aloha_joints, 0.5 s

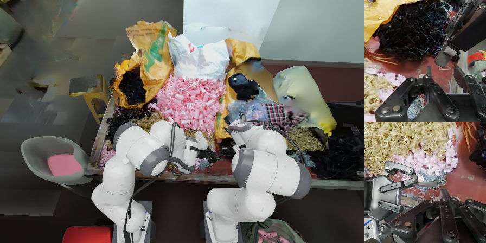R joints -12 -7 -8 -160 40 133 127, 331 -271 107, 0 51 -86, 0 -86 -51, 0. L joints -35 20 -12 -135 -122 140 -53, 321 -247 102, 1 -86 -50, -86 -26 43, 44. Camera -143 2 1241, 54 -2 -84, -1 -100 2
[-0.616, 0.357, -0.211, -2.360, -2.133, 2.444, -0.917, 0.50, -0.205, -0.129, -0.131, -2.787, 0.700, 2.325, 2.216, 0.01]

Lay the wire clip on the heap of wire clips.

[-0.614, 0.349, -0.213, -2.365, -2.130, 2.445, -0.920, 0.00, -0.204, -0.122, -0.131, -2.783, 0.701, 2.330, 2.210, 0.00]
